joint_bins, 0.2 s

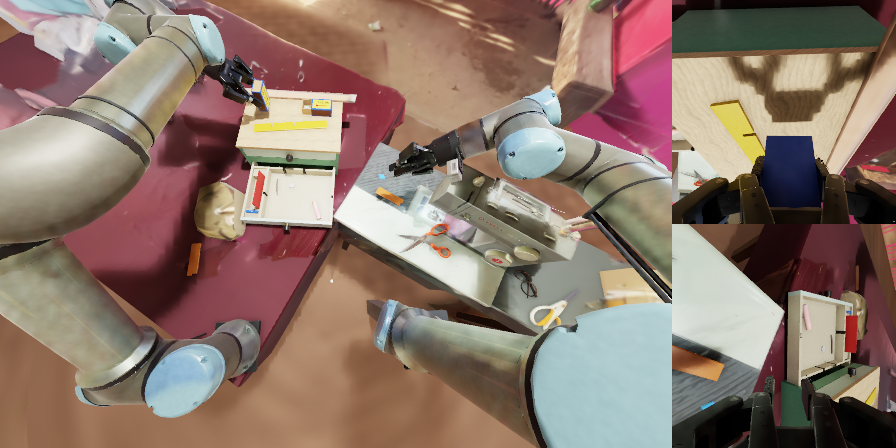R joints 64 -85 113 -99 -49 -28, 503 -202 186, 6 70 -71, 5 71 71, 30. L joints 88 -48 58 -99 -135 97, 761 221 217, -4 -70 -71, 99 -10 4, 49. Camera 180 -2 680, 30 -3 -95, -3 -100 2

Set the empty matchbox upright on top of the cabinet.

128 128 128 128 128 128 87 128 131 131 122 128 126 143
